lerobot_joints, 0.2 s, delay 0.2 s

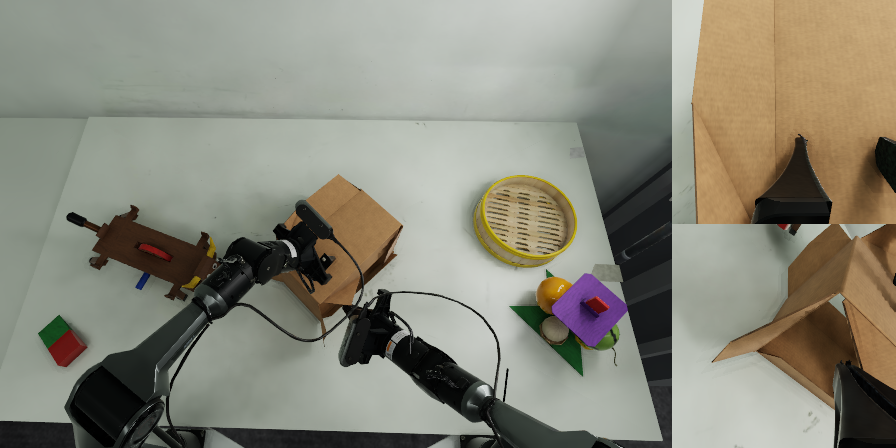R joints 45 82 -30 -6 -14 -35, 260 -32 125, 59 61 -54, 79 -28 55, 0. L joints -32 98 -77 -12 38 23, 370 30 157, 40 -42 -82, -73 -68 -1, 54. Camera 62 -21 943, 42 2 -91, 2 -100 -2
{"right_j1.pos": 44.9, "right_j2.pos": 82.0, "right_j3.pos": -30.3, "right_j4.pos": -6.2, "right_j5.pos": -14.0, "right_j6.pos": -34.9, "right_grip.pos": 0, "left_j1.pos": -32.0, "left_j2.pos": 97.9, "left_j3.pos": -76.7, "left_j4.pos": -12.2, "left_j5.pos": 38.1, "left_j6.pos": 22.7, "left_grip.pos": 54}

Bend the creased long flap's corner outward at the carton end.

{"right_j1.pos": 47.0, "right_j2.pos": 77.9, "right_j3.pos": -26.9, "right_j4.pos": 1.9, "right_j5.pos": -13.6, "right_j6.pos": -41.2, "right_grip.pos": 0, "left_j1.pos": -32.0, "left_j2.pos": 98.6, "left_j3.pos": -76.0, "left_j4.pos": -12.2, "left_j5.pos": 38.9, "left_j6.pos": 22.5, "left_grip.pos": 54}
